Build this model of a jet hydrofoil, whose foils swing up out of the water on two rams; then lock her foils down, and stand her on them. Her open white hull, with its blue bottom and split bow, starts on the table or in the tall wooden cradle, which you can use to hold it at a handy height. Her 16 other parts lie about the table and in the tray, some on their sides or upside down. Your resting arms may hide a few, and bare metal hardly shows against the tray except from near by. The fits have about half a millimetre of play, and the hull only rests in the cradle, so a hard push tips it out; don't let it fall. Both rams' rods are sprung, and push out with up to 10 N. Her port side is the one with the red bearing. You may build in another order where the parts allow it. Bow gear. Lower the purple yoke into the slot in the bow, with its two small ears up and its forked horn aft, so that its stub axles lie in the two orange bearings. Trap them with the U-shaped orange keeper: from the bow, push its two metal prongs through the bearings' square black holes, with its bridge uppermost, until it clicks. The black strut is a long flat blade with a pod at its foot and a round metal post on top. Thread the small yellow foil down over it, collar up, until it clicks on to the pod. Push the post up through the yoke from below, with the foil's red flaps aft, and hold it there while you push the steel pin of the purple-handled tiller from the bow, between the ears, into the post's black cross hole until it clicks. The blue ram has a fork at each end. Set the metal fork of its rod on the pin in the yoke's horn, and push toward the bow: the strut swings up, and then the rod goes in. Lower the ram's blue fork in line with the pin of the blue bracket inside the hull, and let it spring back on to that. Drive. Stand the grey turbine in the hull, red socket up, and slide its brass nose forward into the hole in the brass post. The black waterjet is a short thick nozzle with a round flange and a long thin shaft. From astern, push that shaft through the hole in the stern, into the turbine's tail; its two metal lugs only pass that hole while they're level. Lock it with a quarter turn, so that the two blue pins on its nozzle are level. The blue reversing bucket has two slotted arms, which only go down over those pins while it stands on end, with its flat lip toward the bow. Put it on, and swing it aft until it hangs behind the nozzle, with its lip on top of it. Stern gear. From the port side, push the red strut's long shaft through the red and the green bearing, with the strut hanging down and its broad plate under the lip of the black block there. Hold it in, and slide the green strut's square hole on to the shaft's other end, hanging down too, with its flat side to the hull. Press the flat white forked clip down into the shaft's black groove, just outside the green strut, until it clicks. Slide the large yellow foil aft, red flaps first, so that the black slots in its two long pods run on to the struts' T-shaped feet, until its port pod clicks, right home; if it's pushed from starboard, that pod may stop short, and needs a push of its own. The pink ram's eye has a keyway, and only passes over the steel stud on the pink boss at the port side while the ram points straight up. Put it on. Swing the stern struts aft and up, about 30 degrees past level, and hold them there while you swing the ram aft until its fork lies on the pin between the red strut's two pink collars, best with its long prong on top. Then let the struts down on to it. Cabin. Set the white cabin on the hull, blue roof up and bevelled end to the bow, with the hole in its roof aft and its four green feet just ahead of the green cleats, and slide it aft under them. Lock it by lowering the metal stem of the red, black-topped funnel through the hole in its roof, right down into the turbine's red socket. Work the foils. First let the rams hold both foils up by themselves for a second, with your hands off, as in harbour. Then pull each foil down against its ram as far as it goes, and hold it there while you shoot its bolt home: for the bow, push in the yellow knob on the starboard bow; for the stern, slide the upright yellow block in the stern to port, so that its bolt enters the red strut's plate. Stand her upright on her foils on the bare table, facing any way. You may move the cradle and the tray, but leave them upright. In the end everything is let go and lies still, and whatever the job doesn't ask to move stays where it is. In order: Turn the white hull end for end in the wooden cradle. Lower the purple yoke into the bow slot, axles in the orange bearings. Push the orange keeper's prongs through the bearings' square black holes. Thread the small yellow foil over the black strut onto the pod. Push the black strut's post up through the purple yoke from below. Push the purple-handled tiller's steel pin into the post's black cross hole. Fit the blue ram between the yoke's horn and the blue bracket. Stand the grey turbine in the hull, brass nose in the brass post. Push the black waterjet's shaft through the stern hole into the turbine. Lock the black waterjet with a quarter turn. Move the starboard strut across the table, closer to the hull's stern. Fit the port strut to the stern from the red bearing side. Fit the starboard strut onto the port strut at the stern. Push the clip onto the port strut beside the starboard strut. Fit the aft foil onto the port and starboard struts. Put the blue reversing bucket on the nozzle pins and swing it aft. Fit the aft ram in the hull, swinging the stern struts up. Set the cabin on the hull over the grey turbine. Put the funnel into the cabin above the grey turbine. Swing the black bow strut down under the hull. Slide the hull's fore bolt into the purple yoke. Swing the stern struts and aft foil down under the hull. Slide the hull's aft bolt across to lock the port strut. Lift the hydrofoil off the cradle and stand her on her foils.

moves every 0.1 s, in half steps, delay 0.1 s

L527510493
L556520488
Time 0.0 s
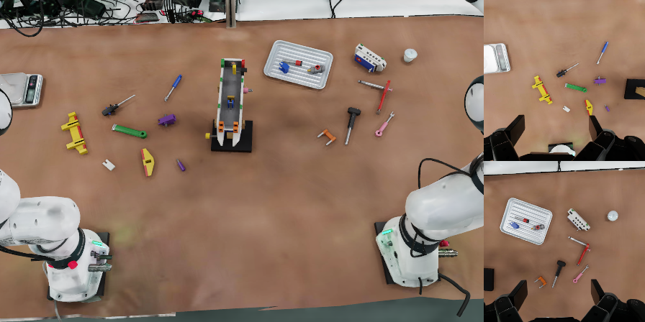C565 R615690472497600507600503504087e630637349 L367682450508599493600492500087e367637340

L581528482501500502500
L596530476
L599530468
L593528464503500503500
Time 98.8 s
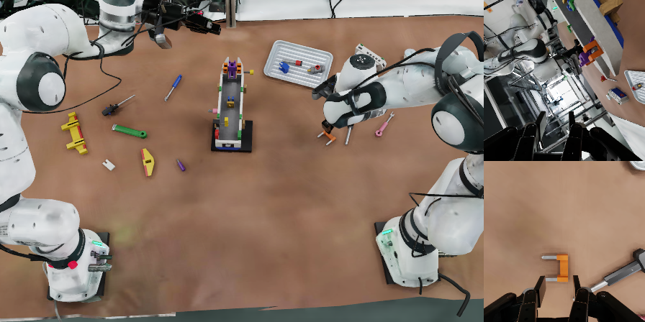C565 R582790421498600498576502565042e612639348 L483713464596516479497586552035e378661373

R503550512
R500546511
R503542512
R503534512
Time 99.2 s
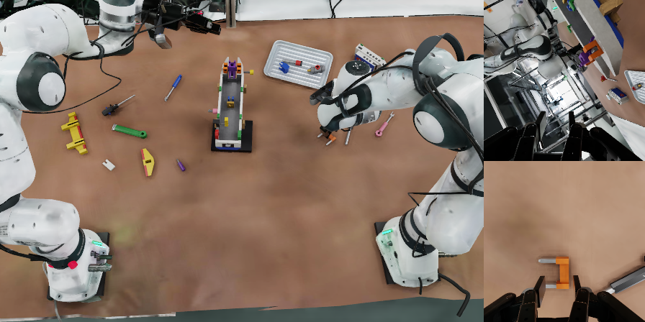C565 R582797420500600497576502565043e606642351 L483713464596516479497586552035e378661373

R503526512
R503520512
R503516512
R503516512
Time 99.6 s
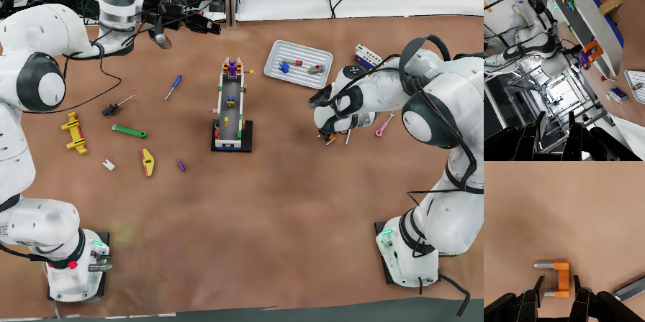C565 R582802420500600497576502565043e602645354 L483713464596516479497586552035e378661373

R503516512
R502512510
R504508509
R504502509
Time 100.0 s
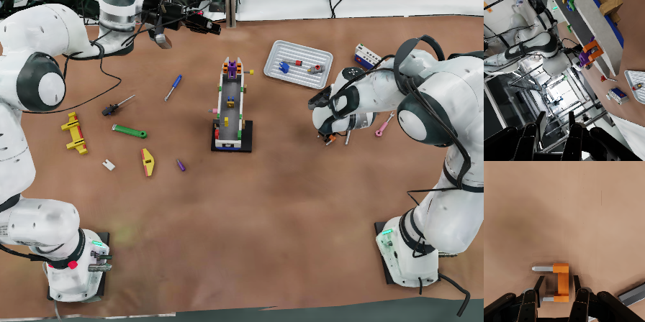C565 R582804421500600497576502565043e601646355 L483713464596516479497586552035e378661373

R504500509
R504500509
R504500509
R504500509
R504500509
R503500507
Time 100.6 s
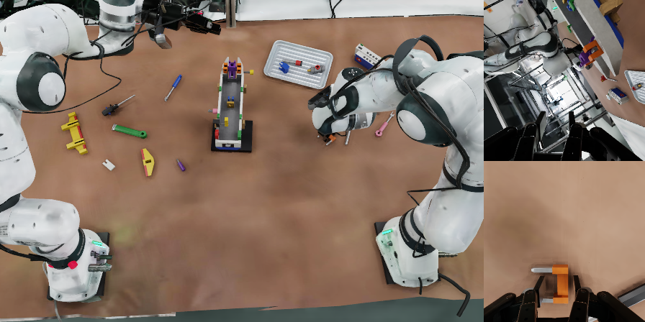C565 R581804421500600498576501565043e600646356 L483713464596516479497586552035e378661373

R503500503
hold
hold
hold
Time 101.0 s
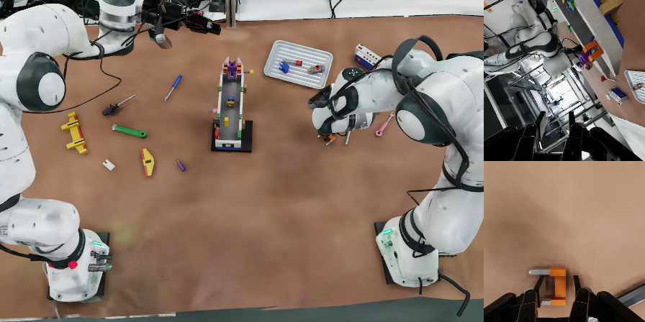C565 R582804422500600499576500565043e600647356 L483713464596516479497586552035e378661373

hold
R503500497
R503500497
R503500497
R502500495
R502500495
R502500495
R502500495
R502500495
R502500495
R502500495
R502500495
R502500495
R502500495
R502500495500500500460
R502500495500500500460
R502500495500500500460
R506496493500500500473
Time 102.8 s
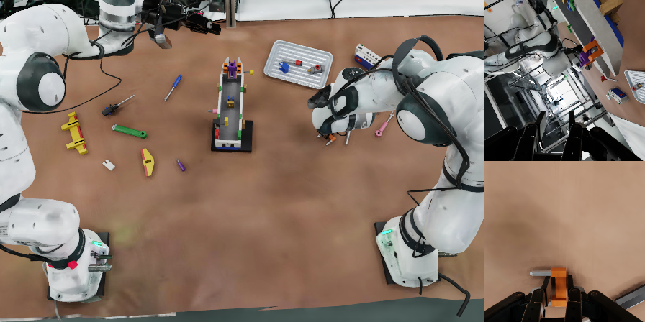C565 R581804423500600500576500565020e600647356 L483713464596516479497586552035e378661373

R506498493500500500485
R506498493500500500485
R506498493500500500485
R505498491
R505498491
R505498491
R505498491
R505498491
R505498491
R505498491
R505498491
R505498491
R505498491
R505498491
R505498491
R505492491 L486478482497494497530
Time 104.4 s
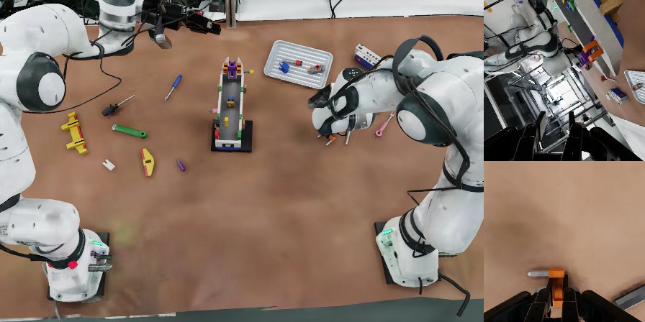C565 R581804423500600500576500565014e600646356 L483713464596516479497586552035e378660373

R505488491 L473458466493486494530
R505484491 L460442449490482491529
R505484491 L461452451492484497516
R505470491 L456466434491482495500
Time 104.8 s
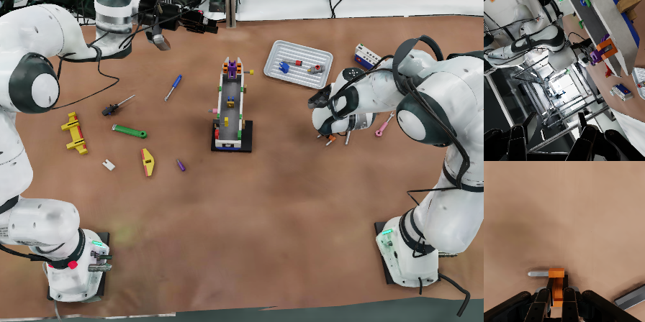C565 R581804423500600500576500565014e600646356 L481708462598511483499588548062e376655368

R505458491 L458478422489478494500
R503450490 L461488421488478492500
R495422487496504502490 L491500435492484497500
R486400482493506503490 L519502456496490500500
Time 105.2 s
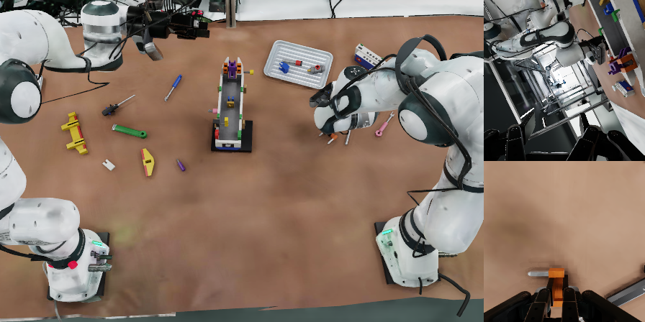C565 R583802424501600502575499566014e602645354 L476704453600506493498590543065e374646357

R482382482491508504490 L544500476
R483400479491506506490 L539498490
R468406485485514510490 L528498499
R455414490477522514490 L512498504
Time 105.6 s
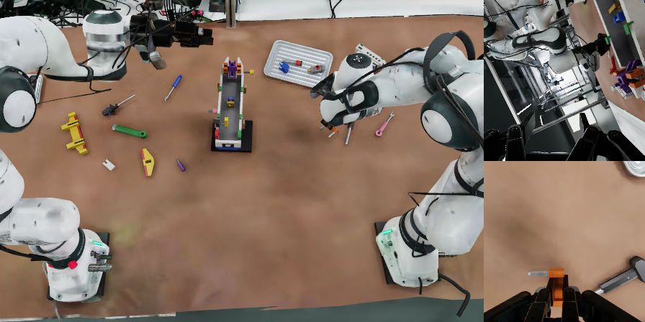C565 R581790424499600499576501565014e610640349 L480704448600506496496591542065e375643352

R455428495477522512490 L503498507
R440426507473526513490 L503498507
R434424514469530515490 L503498507
R449436512475526512490 L503498507
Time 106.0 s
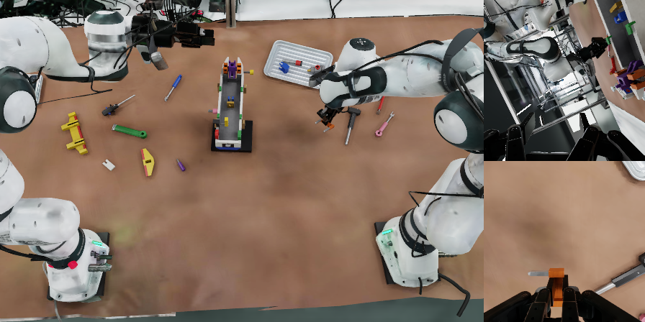C565 R574781423491599489581514557014e614639347 L481704448600507496496591542065e375643351

R447436519472528511490 L503498507
R443438519469530513490 L503498507
R452452515473524509490 L503498507
R446448522471526508490 L503498507
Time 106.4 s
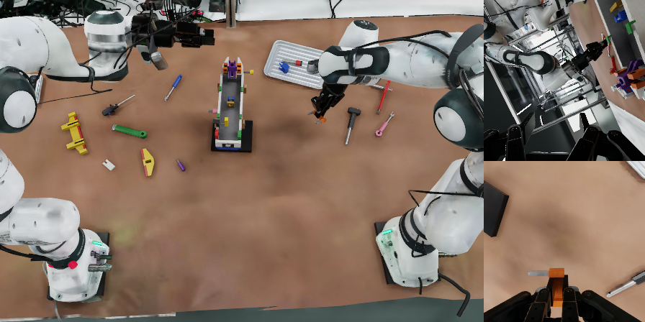C565 R566772425479595478585529544014e614639349 L481704448600506496496591542065e375643352

R437446521467528509490 L502498506
R447454517473524507490 L502498506
R444450521471524508490 L502500506
R437444521467528509490 L503500503
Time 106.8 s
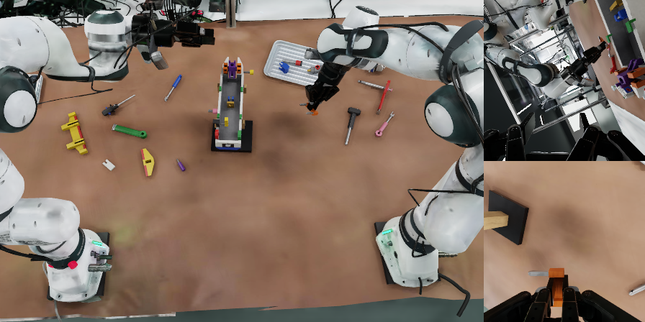C565 R558765427469590470586540531014e612641351 L481704448600506496496591542065e375643352

R448452515470522506490
R446446520469524508490
R437440521467526509490
R448448517471522508490
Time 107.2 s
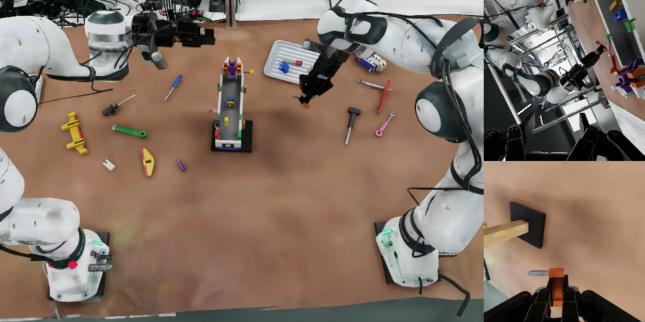C565 R550759430458583463585550515014e609643355 L481704448600506496496591542065e375643352

R445444518469522508490
R438438519465524510490
R449448512470520506490
R446444516468520507490
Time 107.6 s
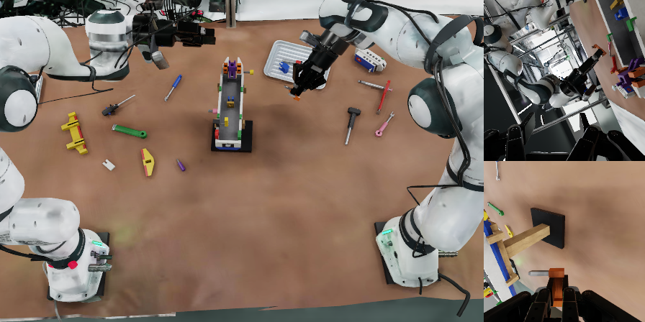C565 R542752432447574459582558498014e607645358 L481704448600506496497591542065e375643352

R438438517465524510490
R449446512469518508490
R445442514467520509490
R441438515463522511490
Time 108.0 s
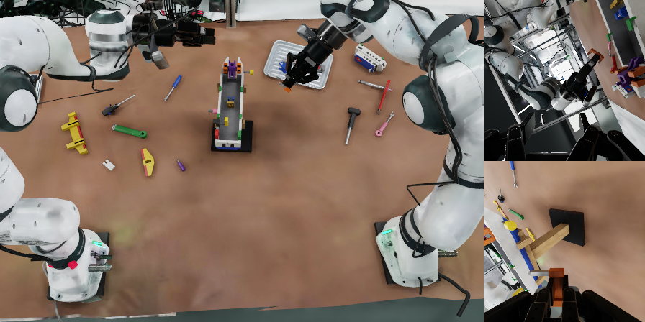C565 R534745435437564457576562482014e606647361 L481704449600506496497591542065e375644353

R451446511468518507490
R446442511466518507490
R438436512465520510490
R449444508469516508490
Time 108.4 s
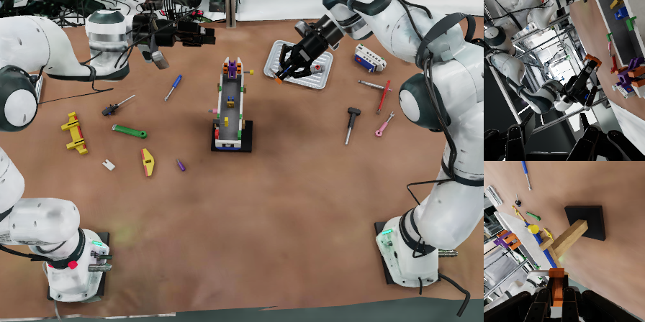C565 R526738437427554457568565466014e606648363 L481704449600506496497591542065e375644353

R445440509467516509490
R440434512464518512490
R451444507469514508490
R447440509466516512490
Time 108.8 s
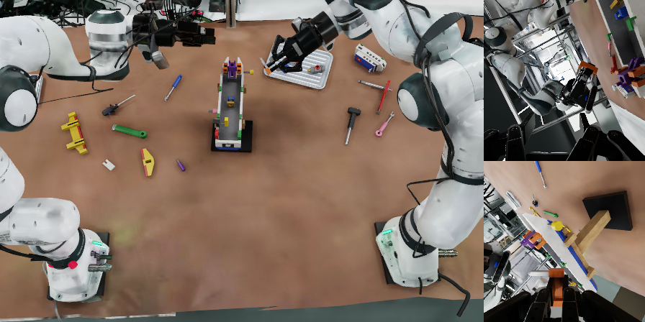C565 R518730440419542460558565450014e605649365 L481704449600506496497591542065e375644353

R439434510464518512490
R448444506468514511490
R445442507468514511490
R438436512464518512490
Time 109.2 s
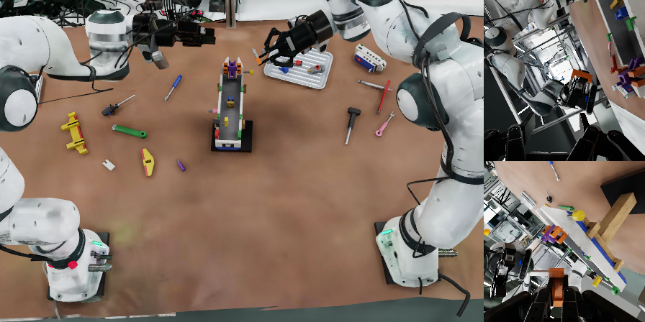C565 R510723442412530464547562437014e605649365 L481704449600506496497591542065e375644353

R448446510470514510490
R447448509469514508490
R449448508471514508490
R449448508471516509490
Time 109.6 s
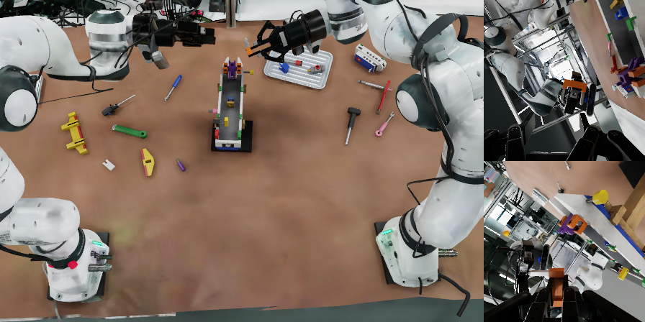C565 R503716445406519470535556425014e604650365 L481704449600506496497591542065e375644353

R460458503477510507490
R464462497478508505490
R470464495480506504490
R472464494482506503490
